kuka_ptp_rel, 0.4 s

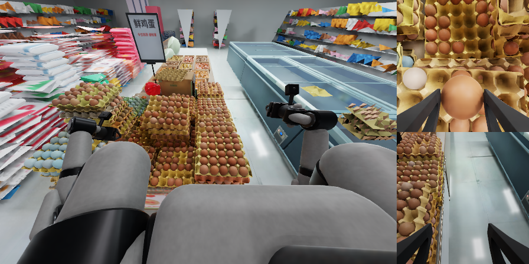R joints 7 21 27 -145 36 71 6, 546 -319 421, 91 -7 -41, -8 -100 0, 60. L joints 7 43 36 -110 -4 67 -60, 479 527 271, 55 -3 -83, -6 -100 -1, 46. Torso joints 700. Base. Camera 62 62 738, 70 0 -72, 1 -100 1

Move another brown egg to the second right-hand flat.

R: GRIP(59.7)
L: PTP_REL {A1 -0.32, A2 -4.55, A3 -0.48, A4 -8.77, A5 0.40, A6 4.93, A7 3.00}
L: GRIP(41.1)
